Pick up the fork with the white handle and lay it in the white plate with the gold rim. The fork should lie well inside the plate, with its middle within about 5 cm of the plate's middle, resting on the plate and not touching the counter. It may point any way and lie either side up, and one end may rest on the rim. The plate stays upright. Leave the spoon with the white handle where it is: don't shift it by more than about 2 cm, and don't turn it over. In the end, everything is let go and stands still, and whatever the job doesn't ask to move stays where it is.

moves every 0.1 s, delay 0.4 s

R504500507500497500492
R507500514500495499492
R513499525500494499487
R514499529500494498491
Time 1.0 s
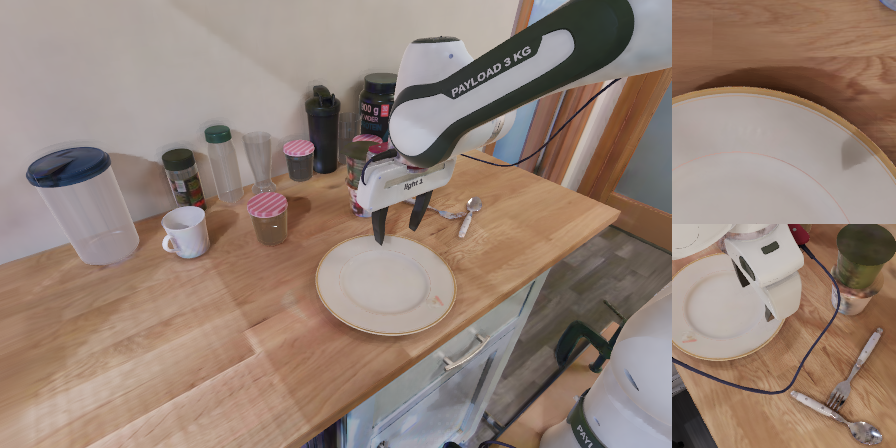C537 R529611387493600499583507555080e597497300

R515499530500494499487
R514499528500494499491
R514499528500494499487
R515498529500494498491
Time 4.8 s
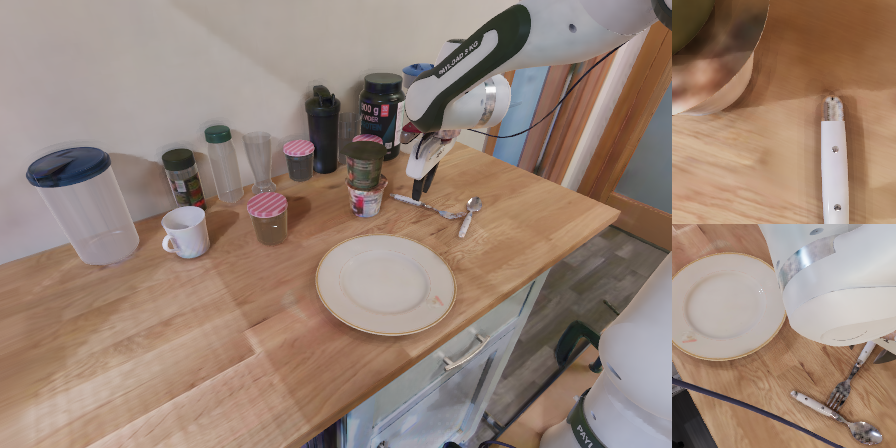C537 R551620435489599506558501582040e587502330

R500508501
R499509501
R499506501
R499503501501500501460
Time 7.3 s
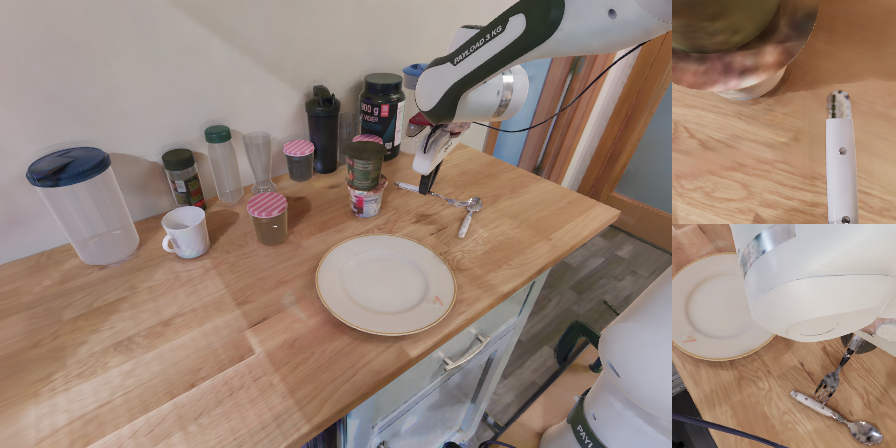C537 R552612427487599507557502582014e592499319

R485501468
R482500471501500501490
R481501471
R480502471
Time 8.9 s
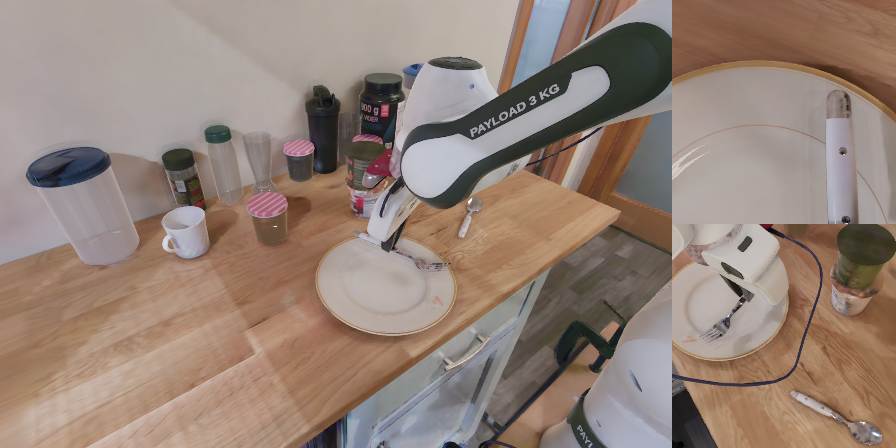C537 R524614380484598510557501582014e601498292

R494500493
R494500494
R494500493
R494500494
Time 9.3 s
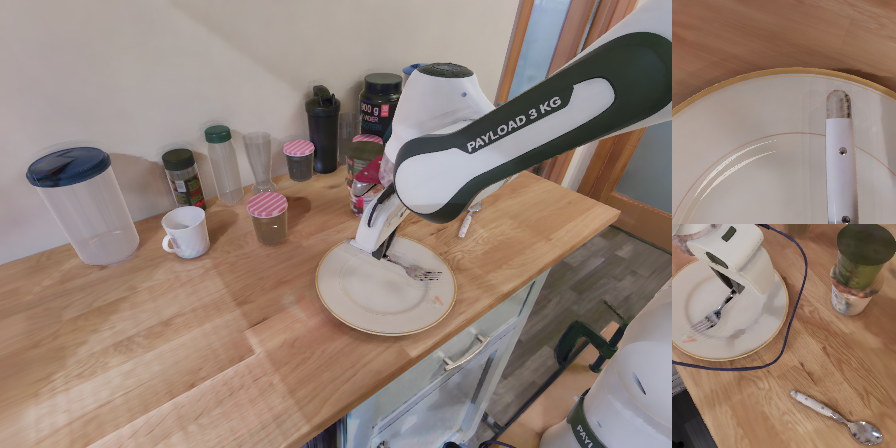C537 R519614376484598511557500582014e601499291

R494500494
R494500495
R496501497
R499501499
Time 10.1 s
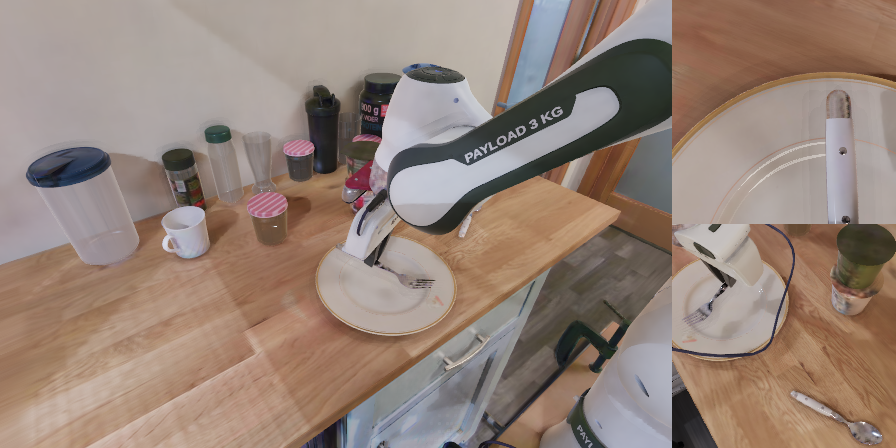C537 R515614372484598511557500582014e601499290

R501510500
R501512501
R500509501500500501490
R500507501
R501504500
R500505500
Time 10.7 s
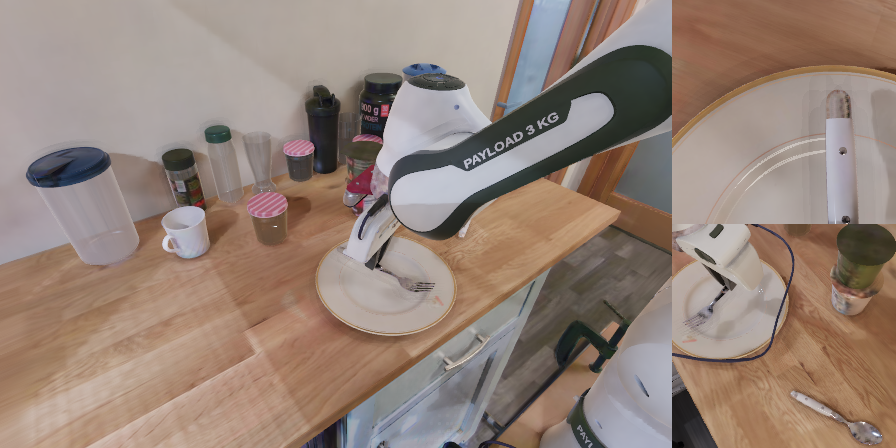C537 R516617372484598511558501582014e600498291

R499506500
R499507500500500501490
R499505500
hold
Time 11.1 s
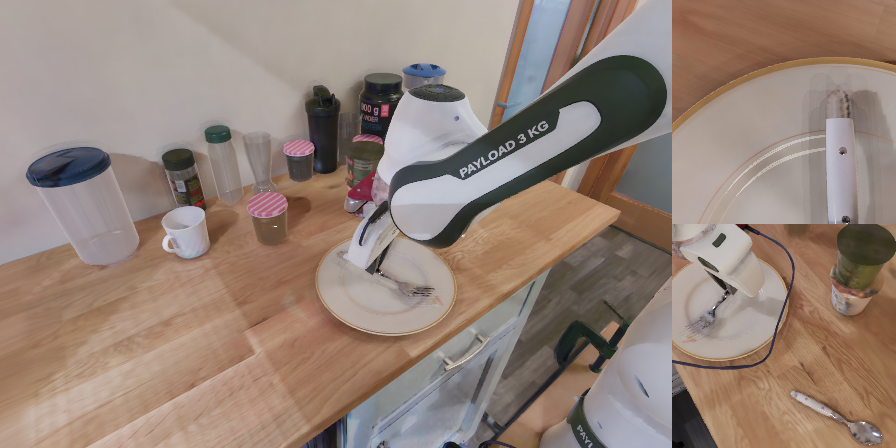C537 R516619372483598511558501581014e598498293

hold
hold
R500499500500499500521
R500499500500499500521
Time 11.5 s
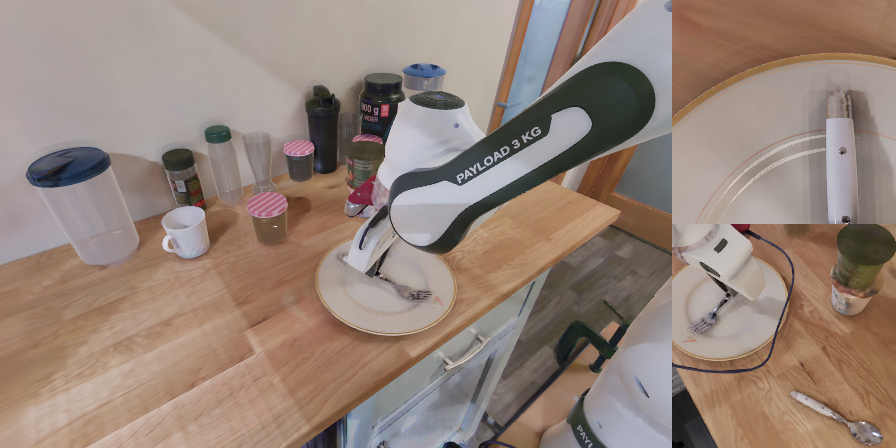C537 R516621372482598511558501581014e598498295

R500499500500500500516
hold
hold
hold
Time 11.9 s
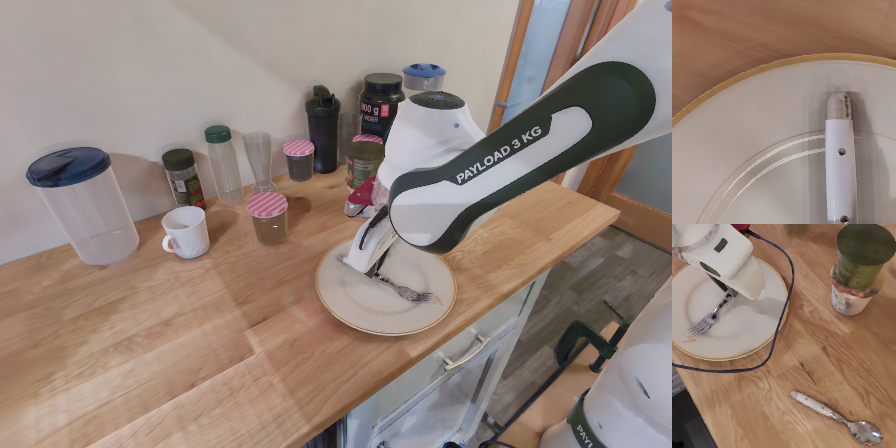C537 R516621372482598511558501582025e598498295

hold
R500489500500500500512
R501478500500500500512
R501459500500500500525
R501450499500500500519
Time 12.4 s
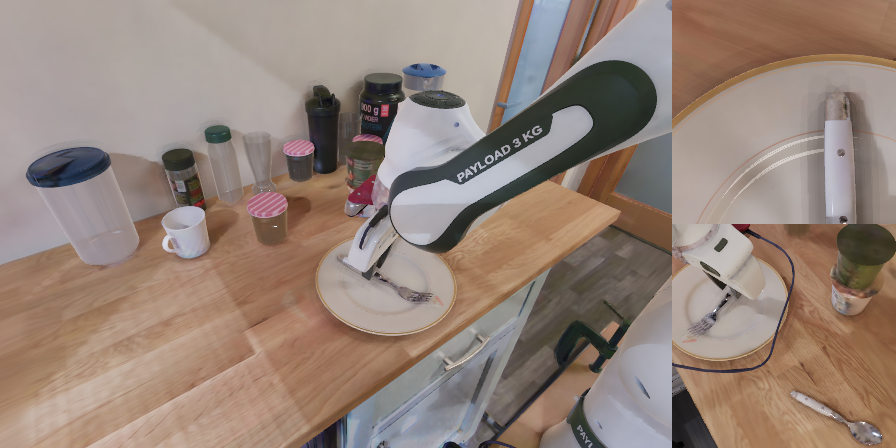C537 R516621372482598511558501582033e598498294

R500451499499500500526
R501458500499500500517
R501480502500500499509
R501495501
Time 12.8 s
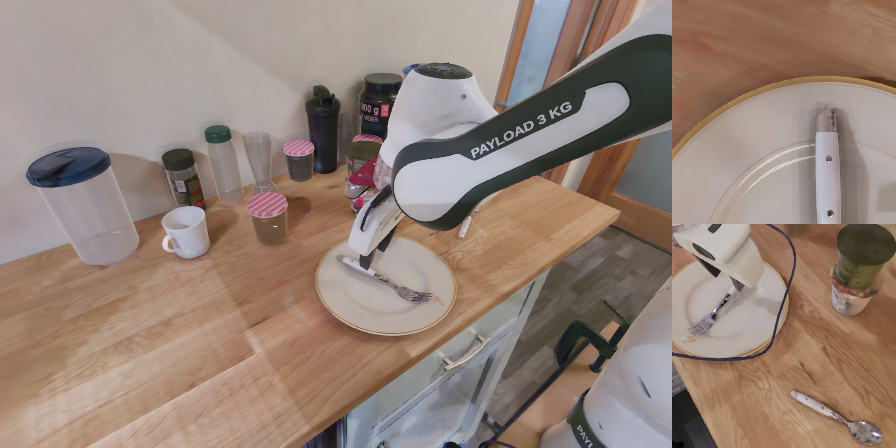C537 R516610372482598512558501582058e603499288

R501504500
R499502502
R499500502
hold
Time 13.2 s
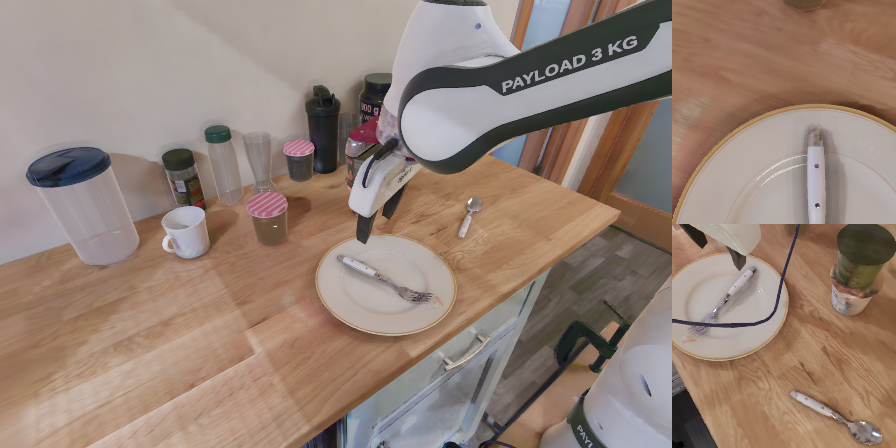C537 R516596372482598511558502582079e608501282

hold
hold
hold
hold
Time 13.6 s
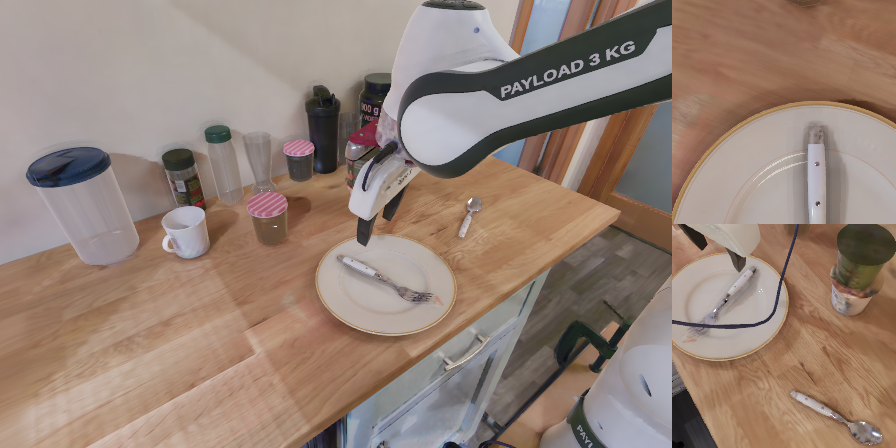C537 R516596372482598511558501582079e608501282

hold
hold
hold
hold
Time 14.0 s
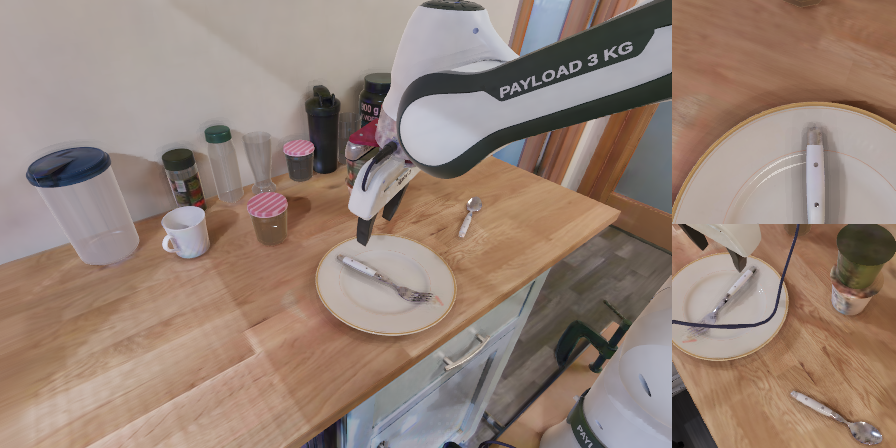C537 R516596372482598511558501582079e608501282

hold
hold
hold
hold
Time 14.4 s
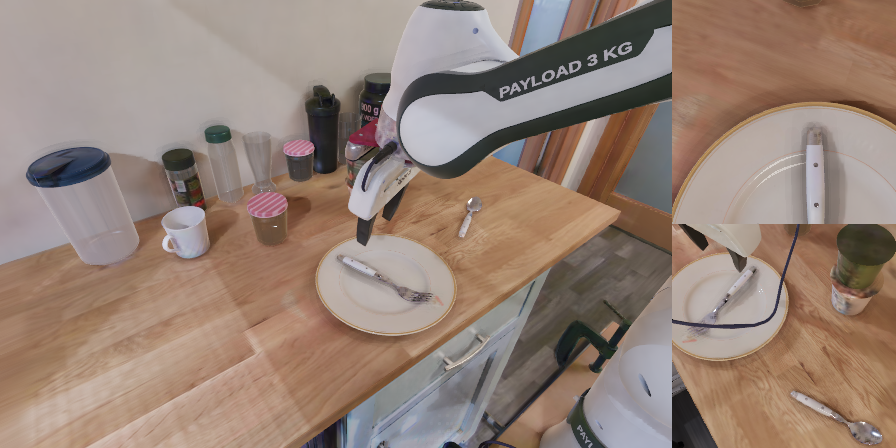C537 R516596372482598511558501582079e608501282

hold
hold
hold
hold
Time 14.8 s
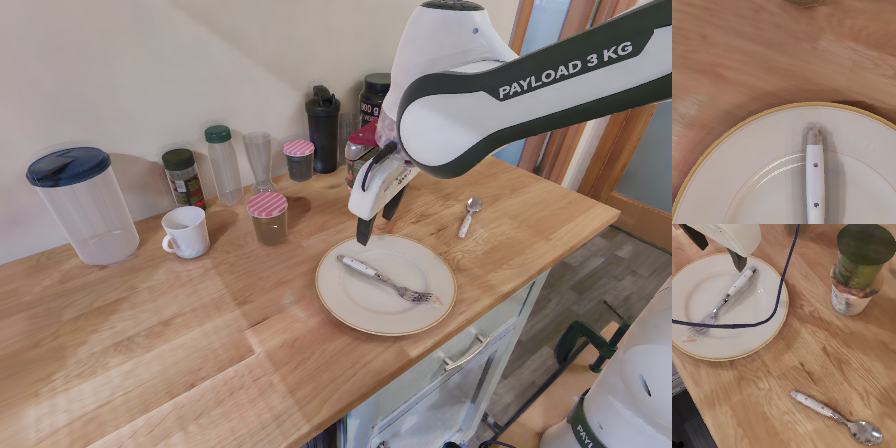C537 R516596372482598511558501582079e608501282

done
